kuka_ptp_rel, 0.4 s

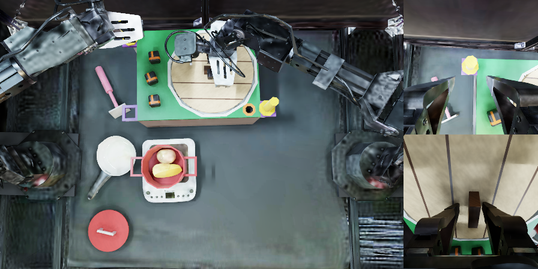R joints -34 23 -15 12 68 -38, 247 -17 152, -3 29 -96, -100 -3 2, 33. L joints 38 -3 8 25 69 -63, 305 202 235, 49 1 -87, 6 -100 2, 43. Camera -1 0 851, 11 1 -99, 0 -100 -1

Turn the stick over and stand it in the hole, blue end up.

R: PTP_REL {A1 -1.25, A2 -3.85, A3 -3.42, A4 -0.50, A5 7.30, A6 -0.21}
R: GRIP(33.9)
L: GRIP(44.5)
